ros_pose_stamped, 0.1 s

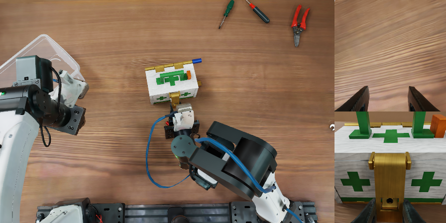R 316 -4 39, 96 18 -23, 18 -98 -3, 24. L 248 267 149, 16 -5 -99, -32 -95 0, 37. Camera 62 27 786, 31 0 -95, -2 -100 0
right_pose: {position: {x: 0.3159, y: -0.0039, z: 0.0394}, orientation: {x: -0.780, y: -0.063, z: -0.619, w: 0.066}}
right_gripper: {position: 0.0241}
left_pose: {position: {x: 0.2482, y: 0.2665, z: 0.1489}, orientation: {x: 0.984, y: -0.159, z: 0.085, w: 0.013}}
left_gripper: {position: 0.0372}

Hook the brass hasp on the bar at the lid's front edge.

right_pose: {position: {x: 0.3146, y: -0.0049, z: 0.0393}, orientation: {x: -0.778, y: -0.070, z: -0.622, w: 0.056}}
right_gripper: {position: 0.0402}
left_pose: {position: {x: 0.2482, y: 0.2665, z: 0.1489}, orientation: {x: 0.984, y: -0.160, z: 0.084, w: 0.012}}
left_gripper: {position: 0.0376}
